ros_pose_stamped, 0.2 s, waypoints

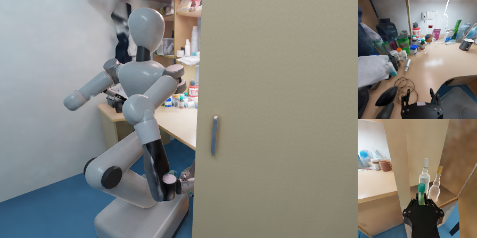R -177 -582 227, 70 -70 -11, -70 -71 3, 18. L 261 412 313, 73 -36 -58, -44 -90 -1, 69. Camera -796 -711 769, 79 47 -39, 51 -86 0
right_pose: {position: {x: -0.1773, y: -0.5819, z: 0.2269}, orientation: {x: 0.694, y: -0.274, z: 0.611, w: 0.266}}
right_gripper: {position: 0.0180}
left_pose: {position: {x: 0.2613, y: 0.4118, z: 0.3127}, orientation: {x: 0.866, y: -0.203, z: 0.446, w: 0.101}}
left_gripper: {position: 0.0694}

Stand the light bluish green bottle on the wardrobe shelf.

right_pose: {position: {x: -0.1744, y: -0.6184, z: 0.2249}, orientation: {x: 0.679, y: -0.294, z: 0.609, w: 0.286}}
right_gripper: {position: 0.0000}
